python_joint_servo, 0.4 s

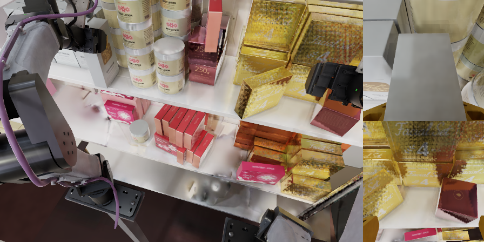R joints -19 52 65 -47 -15 -10, 275 -269 204, 85 -2 -53, -2 -100 1, 93. L joints 33 69 64 -30 24 19, 336 363 159, 84 8 -54, 6 -100 -4, 45. Camera -140 -46 498, 59 18 -78, 29 -96 0
right.servo_j([-0.327, 0.904, 1.139, -0.817, -0.253, -0.174])
right.gripper.move(0.093)
left.servo_j([0.583, 1.210, 1.110, -0.526, 0.412, 0.333])
left.gripper.move(0.045)

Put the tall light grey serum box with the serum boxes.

left.servo_j([0.584, 1.233, 1.111, -0.535, 0.475, 0.337])
left.gripper.move(0.025)
